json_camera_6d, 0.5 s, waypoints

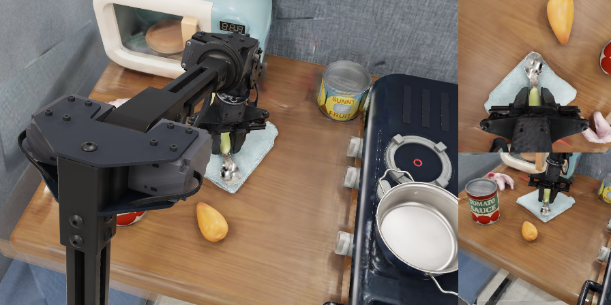R -5 -14 671, -10 59 80, -98 9 -19, 18. Camera 576, 0 -57 -82
{"arm": {"position": [-0.005, -0.014, 0.671], "rotation": [0.179, 0.801, -0.572, -0.979, 0.086, -0.186], "gripper": 0.018}}

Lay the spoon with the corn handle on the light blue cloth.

{"arm": {"position": [-0.004, -0.014, 0.670], "rotation": [0.180, 0.800, -0.573, -0.979, 0.087, -0.186], "gripper": 0.053}}
